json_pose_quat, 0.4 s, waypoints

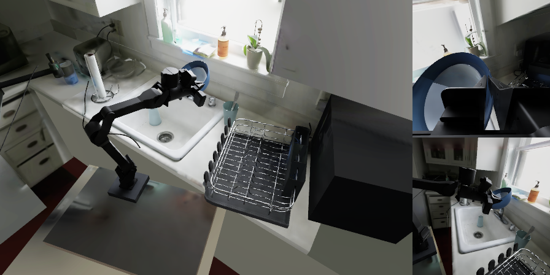R 362 -252 363, 83 -53 -16, -55 -80 -23, 1. Camera -546 -543 1000, 67 20 -71, 29 -96 0
{"arm": {"position": [0.362, -0.252, 0.363], "rotation": [0.107, 0.701, -0.297, 0.640], "gripper": 0.001}}

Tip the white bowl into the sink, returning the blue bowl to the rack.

{"arm": {"position": [0.362, -0.251, 0.362], "rotation": [0.104, 0.701, -0.297, 0.640], "gripper": 0.000}}
